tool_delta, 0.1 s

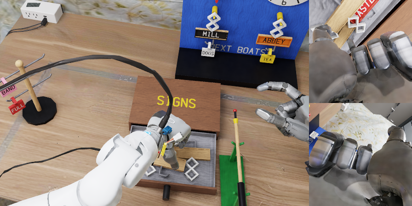R 229 614 464, -98 0 22, -22 -1 -98, 50, tips -48 -131 235, -46 -194 236, -15 -140 134, 6 -140 130, 26 -146 123. L 57 812 446, 1 100 1, 28 -1 96, 44, tips -45 144 226, -45 199 227, -16 156 126, 5 157 121, 24 162 112. Camera 883, 0 80 60, 100 0 0

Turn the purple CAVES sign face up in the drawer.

R496502501498501499499 L493499502501500499503i500500500
